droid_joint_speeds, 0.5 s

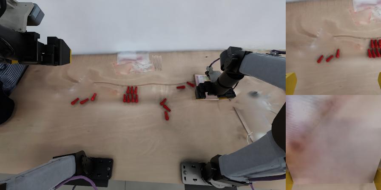R joints -9 105 64 -50 0 -12, 307 -280 18, 0 -1 -100, 5 -100 1, 87. L joints 12 78 98 -83 6 11, 279 274 300, 46 0 -89, -1 -100 0, 93. Camera 53 2 555, 43 4 -90, 4 -100 -2

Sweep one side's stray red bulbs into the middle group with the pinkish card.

[0.36, 0.00, 0.00, 0.00, 0.00, 0.12, 0.23, 0.00, 0.00, 0.00, 0.00, 0.00, 0.00, 0.00]
